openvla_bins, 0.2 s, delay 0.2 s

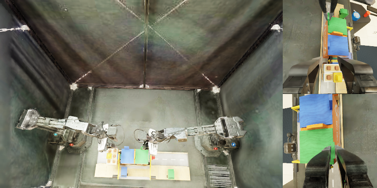R 11 326 1011, -57 53 63, 2 -75 66, 6. L -149 291 970, 63 53 57, -3 75 -66, 33. Camera 1240, 0 -44 -90

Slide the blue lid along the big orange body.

123 127 129 129 127 129 0 128 128 128 128 128 128 148
